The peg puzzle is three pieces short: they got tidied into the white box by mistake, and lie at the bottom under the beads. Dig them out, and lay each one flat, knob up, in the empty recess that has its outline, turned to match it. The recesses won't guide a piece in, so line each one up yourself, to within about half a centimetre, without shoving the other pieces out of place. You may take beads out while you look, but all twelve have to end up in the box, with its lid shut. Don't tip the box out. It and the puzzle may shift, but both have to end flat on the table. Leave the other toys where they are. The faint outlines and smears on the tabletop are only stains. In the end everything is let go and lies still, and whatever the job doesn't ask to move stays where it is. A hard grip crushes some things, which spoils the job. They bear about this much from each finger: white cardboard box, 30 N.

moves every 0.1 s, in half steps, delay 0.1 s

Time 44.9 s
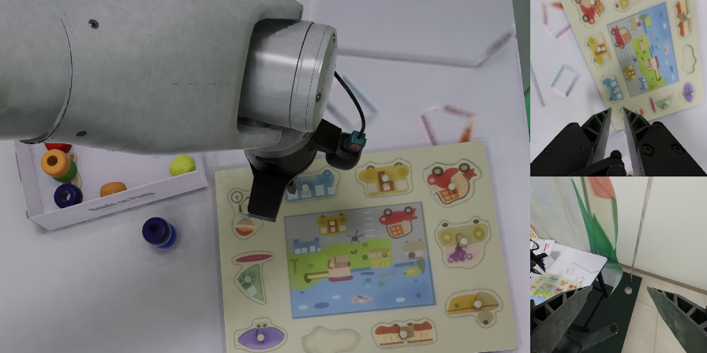C573 R602636299472558576594500535079e610600173 L478699309497600499469498405016e440575282

L450484508499520504506
L438486507497530503506
L446488509499520504500
L447494505499520504500
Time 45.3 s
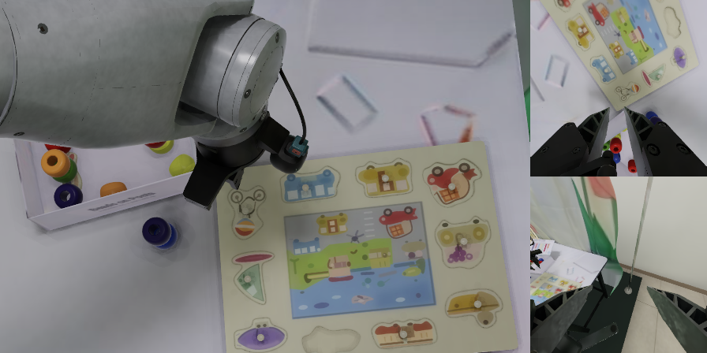C573 R602636299472558576594500535079e610600173 L468696310495600499455497411021e437570280

L436498506497530503500
L447498505497520503500e471498492
L447500507497520503506e469502492
L440504509498528501506
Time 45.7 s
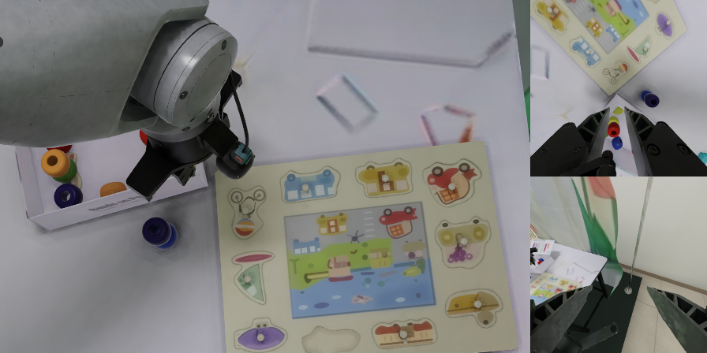C573 R602636299472558576594500535079e610600173 L457696311492600498439494421023e433568278

L447504505498520501500
L447502507498520501500
L435504510497530503500
L446502509497520503500
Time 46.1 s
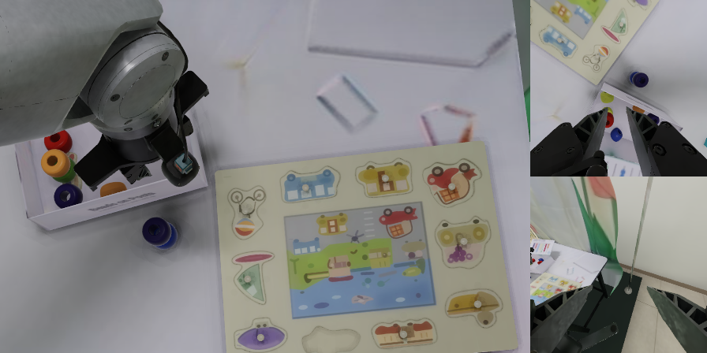C573 R602636299472558576594500535079e610600173 L446697313490600498425491434027e429568277

L448502509498520501505e475506491
L437502510498530501505e470508490
L447504505498518501500
L453504504497518503500
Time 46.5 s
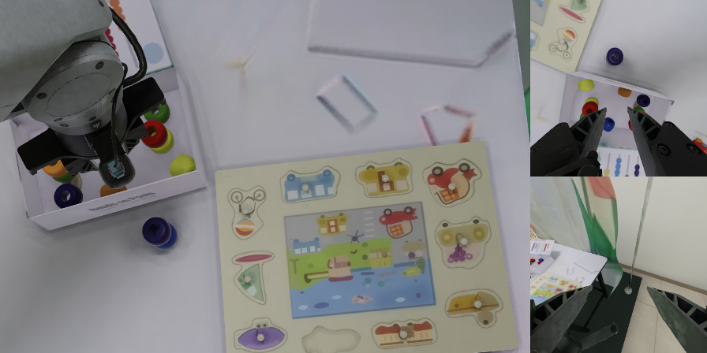C573 R602636299472558576594500535079e610600173 L433698314488599497414488450031e424569275

L453504506495522503500
L451504504496518501500
L466504504498512501500
L473504501498510501505
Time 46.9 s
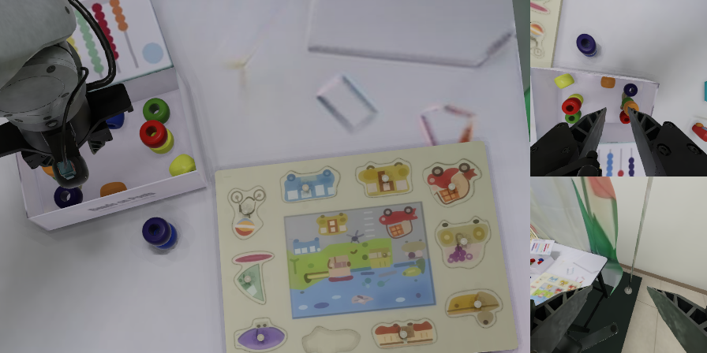C573 R602636299472558576594500535079e610600173 L425698316486599497408486462031e422570275

L477504502498512499505e483508494
L477502500498508499500e481508493
L485502500498506499500
L489502501
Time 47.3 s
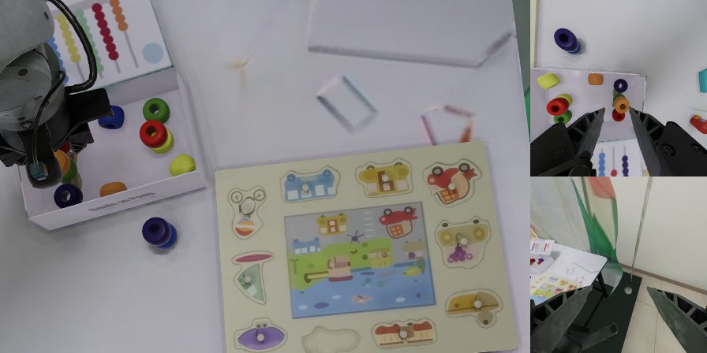C573 R602636299472558576594500535079e610600173 L420698316485599496406485470036e420571274

L490502499500504500500
L488502499500506500500
L490502499498506499500
L490502499
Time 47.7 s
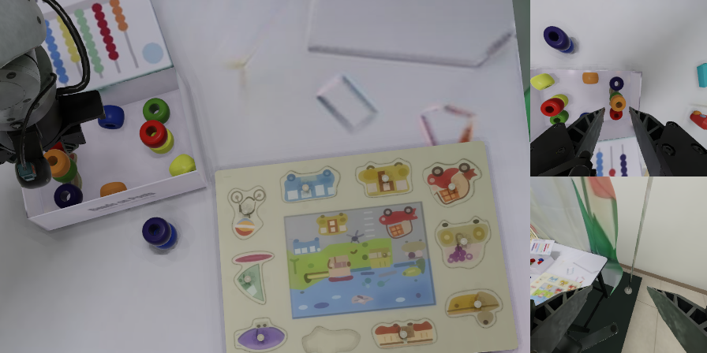C573 R602636299472558576594500535079e610600173 L418699317485599497405485473036e419571274

L492502500500502500500
L495502497
hold
hold
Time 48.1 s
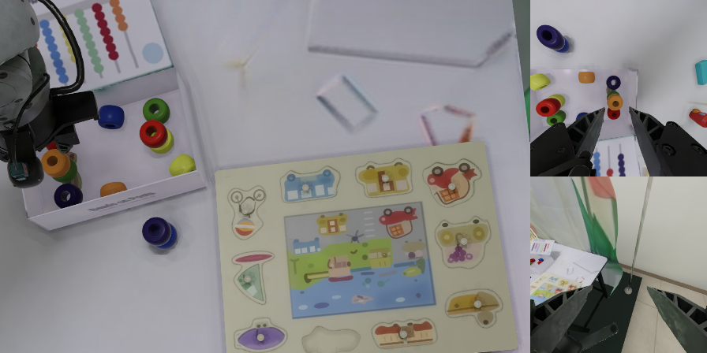C573 R602636299472558576594500535079e610600173 L417699317485599497405484475036e419572274

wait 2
L501514496
L499528496
L499540496
L502544499
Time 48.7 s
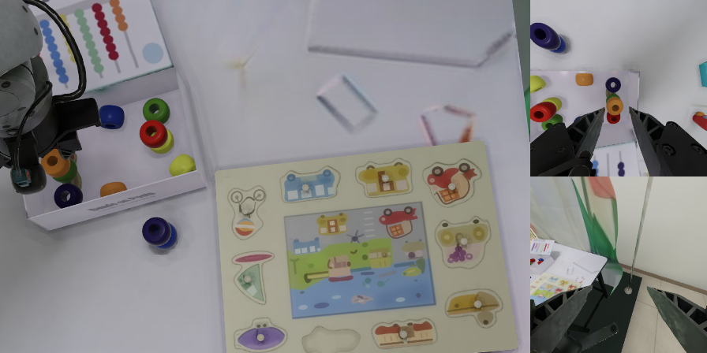C573 R602636299472558576594500535079e610600173 L417702316485599497405485475036e419574274

L502542499
L502538501
L502528501
L502520501
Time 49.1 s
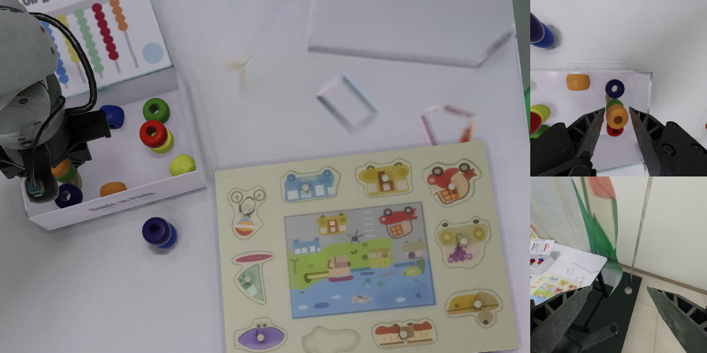C573 R602636299472558576594500535079e610600173 L417711316485599497405484475036e420580277

L502512501
L501506502
L503502503500500500485
L503502503498500499485
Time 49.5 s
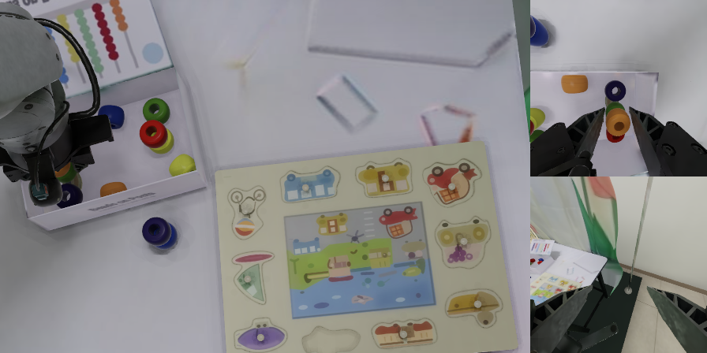C573 R602636299472558576594500535079e610600173 L416712316485599497405484474031e421581277

L504502501498502499491
L502502501500502500492
L502502499500500500491
L502484499
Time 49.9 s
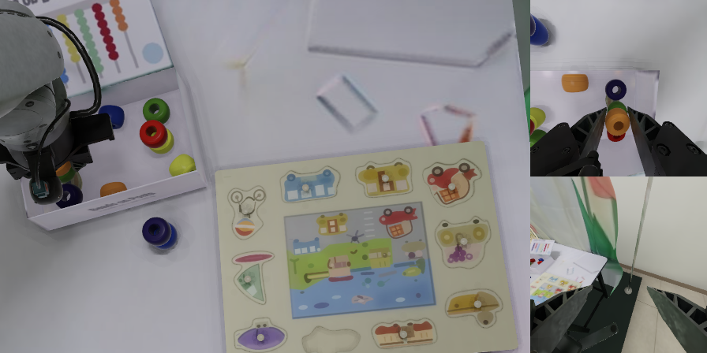C573 R602636299472558576594500535079e610600173 L416712316485599496404484475031e421581277

L502466499
L507444506e480464482
L514434508e481458478
L533456515
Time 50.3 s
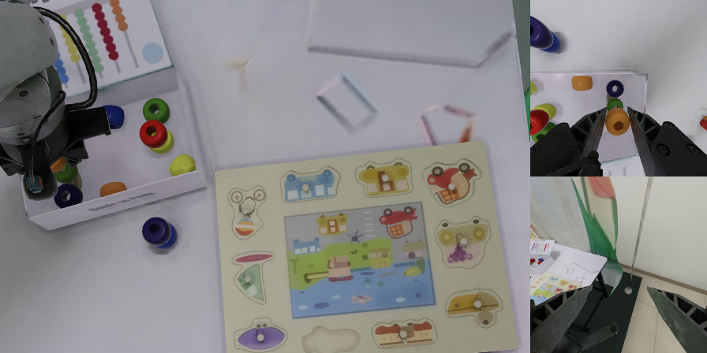C573 R602636299472558576594500535079e610600173 L418705316484599496405484475031e419577276

L537484516
L534496511
L523498508
L517500506
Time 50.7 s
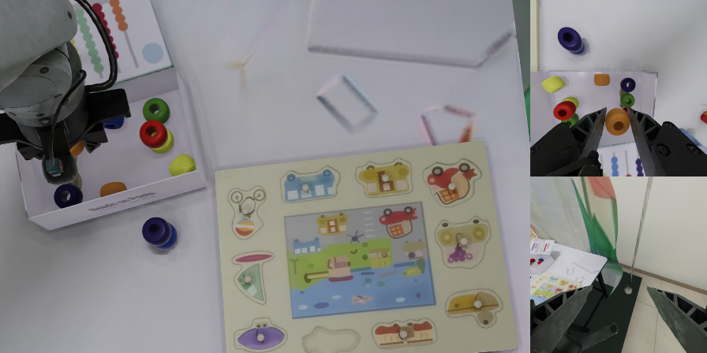C573 R602636299472558576594500535079e610600173 L425701318485599496404485475031e421574276

L515502506
L515502506
L511500507
L509500504
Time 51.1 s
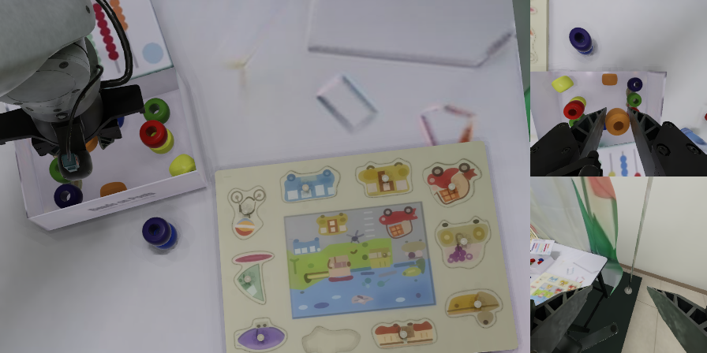C573 R602636299472558576594500535079e610600173 L428701319485599496404485475031e423575277

L509500504
L511500505
L509500504
L503500503
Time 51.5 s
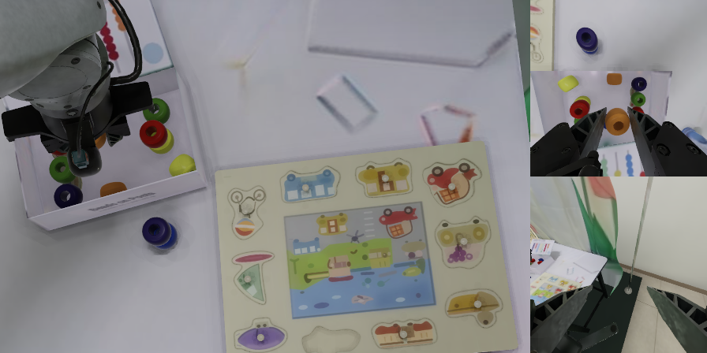C573 R602636299472558576594500535079e610600173 L430701319485599496404485475031e424575277

hold
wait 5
L501510511503500488490
L503518521506500477490
L495528517506498479490
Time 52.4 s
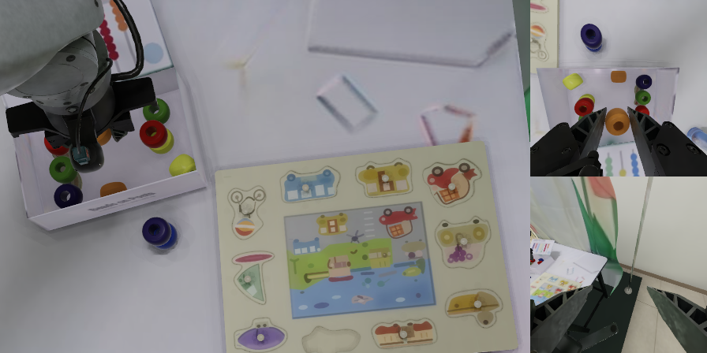C573 R602636299472558576594500535079e610600173 L431703322493600498403493476031e422577277

L497536512504498485490
L499538504502498492490
L498536499
L500528500
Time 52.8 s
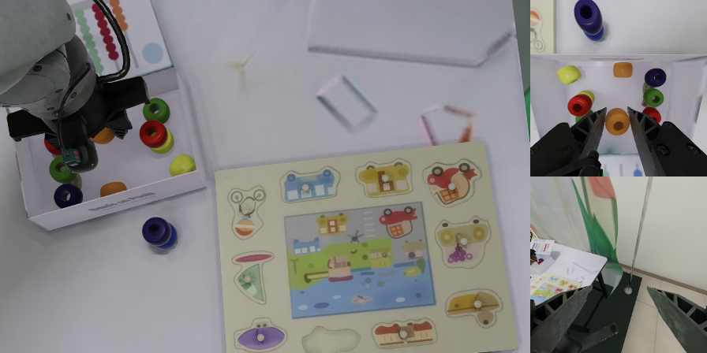C573 R602636299472558576594500535079e610600173 L431709324500600500403500474031e420582277

L500522500
L499516502
L500512500
L501508502
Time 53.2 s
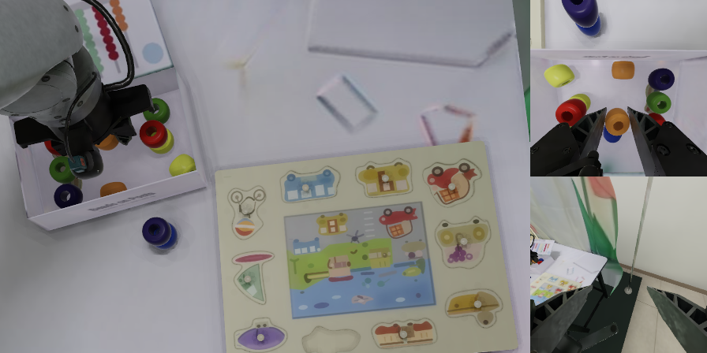C573 R602636299472558576594500535079e610600173 L430714323500600500403500474031e421585278

L501504502
L501502502500500500514
L502500501500500500507
Le493504496
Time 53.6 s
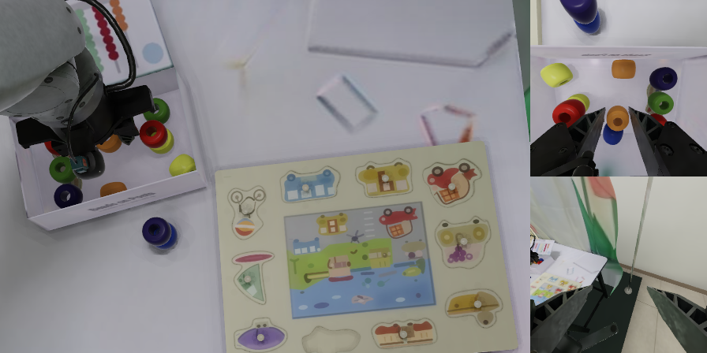C573 R602636299472558576594500535079e610600173 L431714324500600500403500474037e421586278

Le491504496
hold
hold
hold
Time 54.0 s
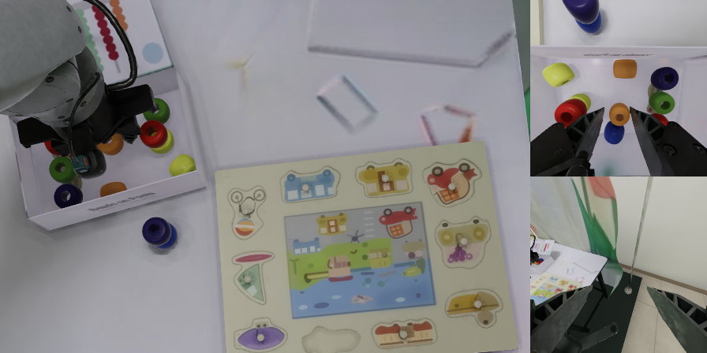C573 R602636299472558576594500535079e610600173 L431714324500600500403500474037e420585277

L500482500
L500464500
L491446502500500506500
L481440495499500512500
L470460488497500512500
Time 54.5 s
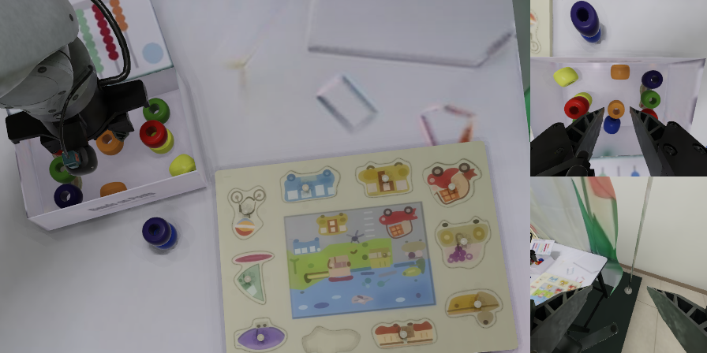C573 R602636299472558576594500535079e610600173 L429707322496600499403496475037e419581276

L465482485497500510500
L466494481498500508500e479496486
L472494487500500506500e480498489
L481496493501500504500
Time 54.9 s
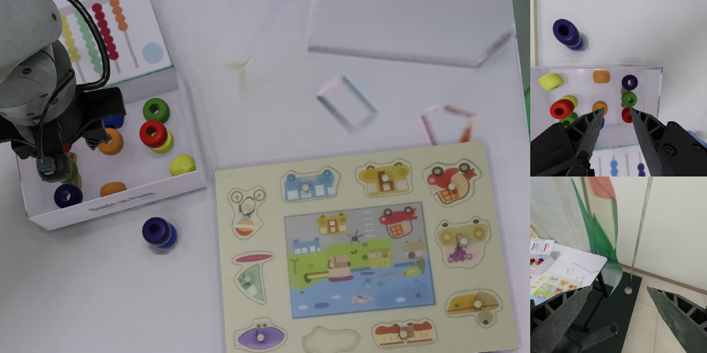C573 R602636299472558576594500535079e610600173 L423703319490599497404489475037e416577274

L483496495499500504500
L485496494499500504500
L486496496
L488498497501500502500
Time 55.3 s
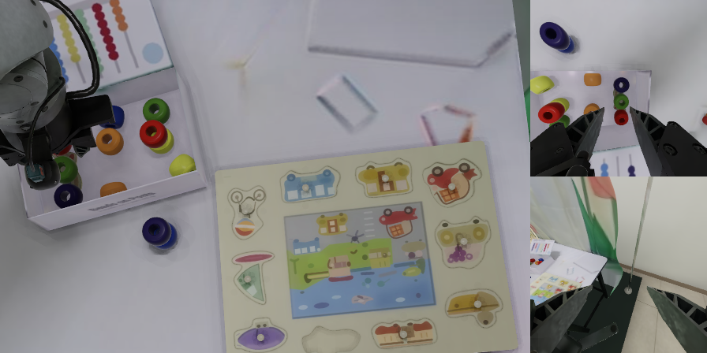C573 R602636299472558576594500535079e610600173 L420703317487599496404486476037e415577273

L488498497
L490498497501498504500
L490496499
L496496501
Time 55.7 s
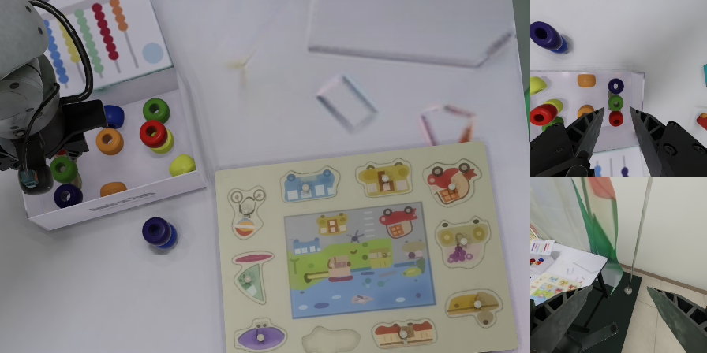C573 R602636299472558576594500535079e610600173 L418703316485599496405484475037e415577273

L497498503
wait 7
L500514500
L499530498
L502540494
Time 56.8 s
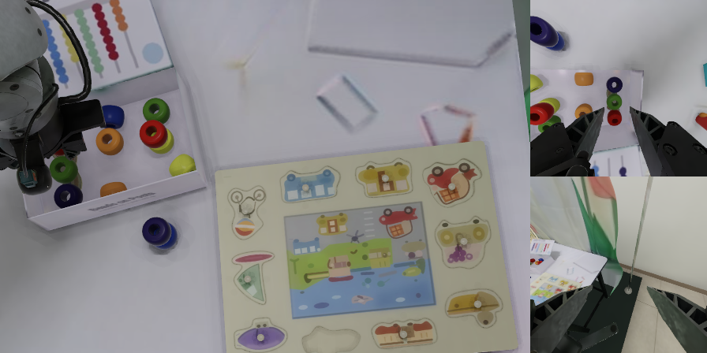C573 R602636299472558576594500535079e610600173 L417704316484599497405484474037e415578273

L503540497
L502532499
L502524499
L502516499
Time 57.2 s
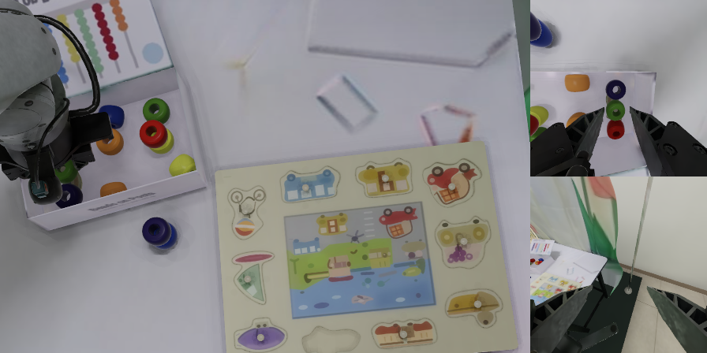C573 R602636299472558576594500535079e610600173 L417711316484599497405484474037e416583275

L502510499
L504504501498502499482
L504502501498502499482
L504502501501502498490
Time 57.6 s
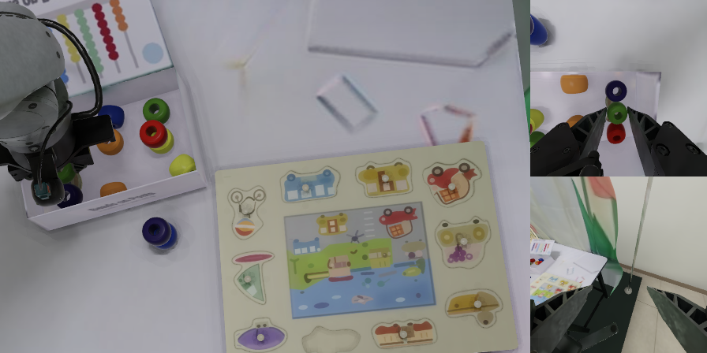C573 R602636299472558576594500535079e610600173 L417713316484599496405484475030e416584275

L502502499501500498490
L503500497500500500490
L503482497
L502466499
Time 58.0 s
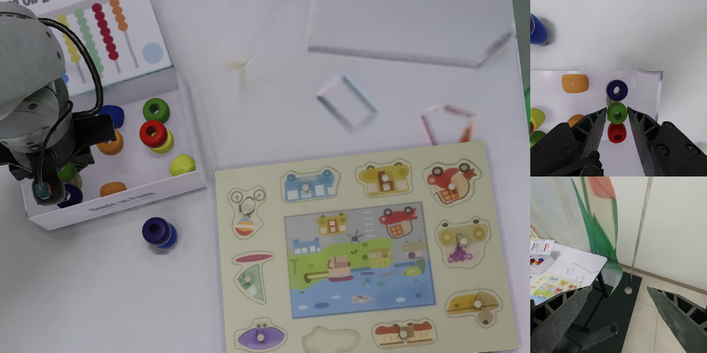C573 R602636299472558576594500535079e610600173 L417712315485599496404484476030e416583275

L511454505501500496490e478472482
L526454503502500492490e475472479
L540474504505498487490
L542492505504500486490
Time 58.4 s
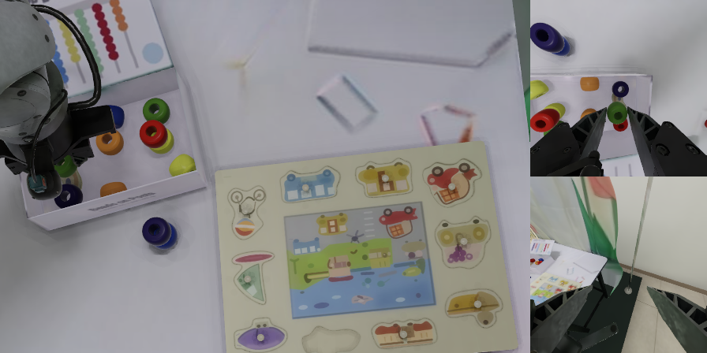C573 R602636299472558576594500535079e610600173 L422704316489599497404489475030e413579272

L534500503503500490490
L524502502502500494490
L521504499502500494490
L520502501502500494490
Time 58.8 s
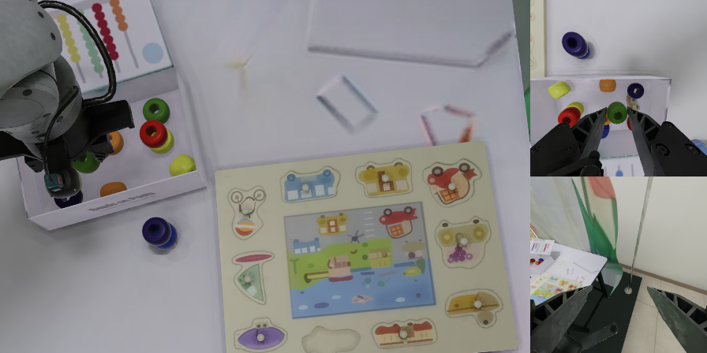C573 R602636299472558576594500535079e610600173 L427705316495600499403495475030e413579272

L518502501502500494490
L515502500
L511502499501500496490
L512502501
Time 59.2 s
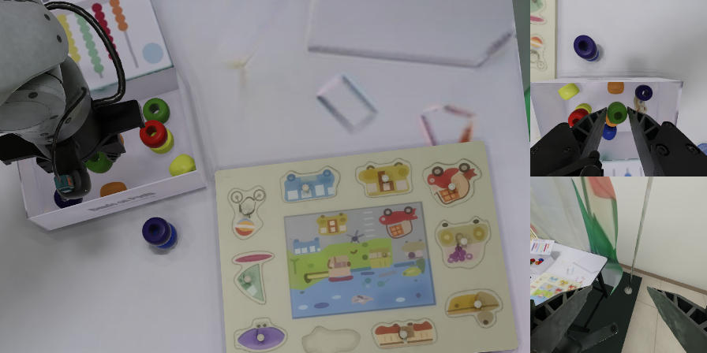C573 R602636299472558576594500535079e610600173 L431705316498600499403498475030e412579272

L510502501501500496490
L512500501e491506496
L506500502
hold
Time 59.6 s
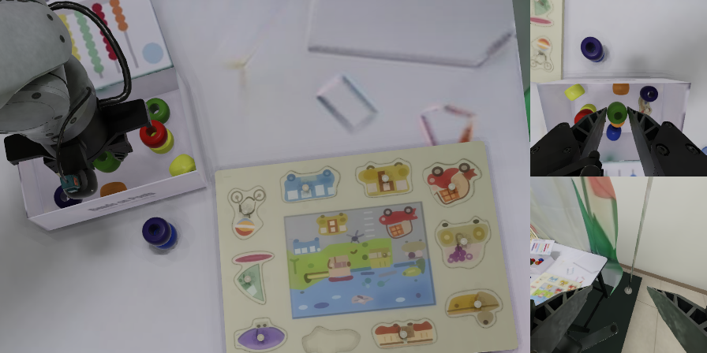C573 R602636299472558576594500535079e610600173 L433705316500600500403500475030e412580272

hold
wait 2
L500512500
L500524500
L500530500
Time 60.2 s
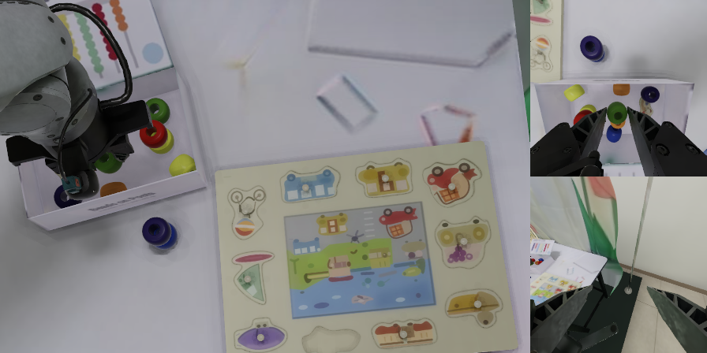C573 R602636299472558576594500535079e610600173 L432707316500600499403500475030e412581272

L502530501
L502524501
L502518501
L501512502
